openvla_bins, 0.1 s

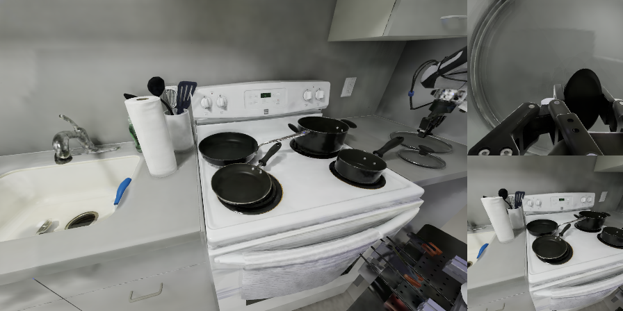R 959 -110 822, 1 84 54, -95 18 -27, 36. Camera 404, -2 -85 -53

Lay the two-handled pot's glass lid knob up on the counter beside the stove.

128 128 128 128 128 128 0
